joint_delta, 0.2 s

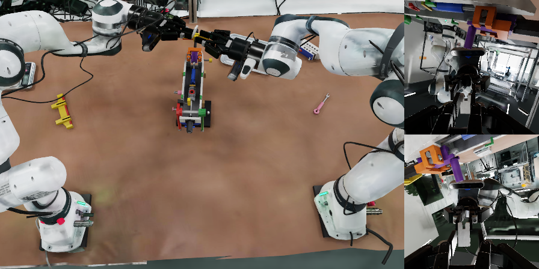R joints 27 6 10 -128 144 126 38, 502 -11 394, 40 91 5, -89 38 23, 39. L joints 20 48 -58 -92 -56 113 -76, 525 27 385, -40 -92 -1, 89 -38 -24, 21. Camera -271 20 1221, 43 -2 -90, -4 -100 0

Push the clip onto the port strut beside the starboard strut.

R505522502528505512495501 L504501498499498497504479
